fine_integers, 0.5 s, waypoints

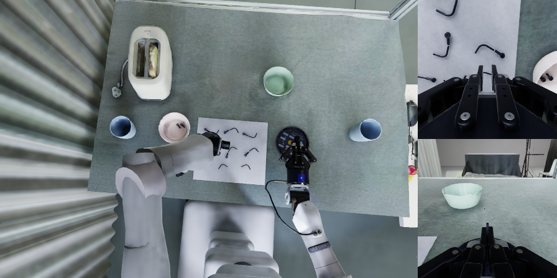R 466 -178 60, 99 -2 -17, -2 -100 0, 4. L 438 133 65, 18 -2 -98, 10 99 0, 15. Camera 298 130 1049, 15 1 -99, 6 -100 0
46646,-17831,5977,23935,-169,20158,368,43807,13300,6548,1487,29593,-127,1523

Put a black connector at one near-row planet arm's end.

46654,-17831,5998,23902,-164,20178,0,48078,22237,8121,-7686,28785,228,1618
